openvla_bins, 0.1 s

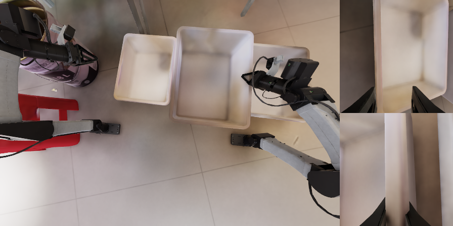R 379 -183 551, -36 -52 78, 86 13 49, 16. L -346 -240 489, 55 -20 81, 83 4 -55, 39. Camera 715, -4 -11 -99

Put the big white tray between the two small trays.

128 128 128 128 128 128 0 128 128 128 128 128 128 103
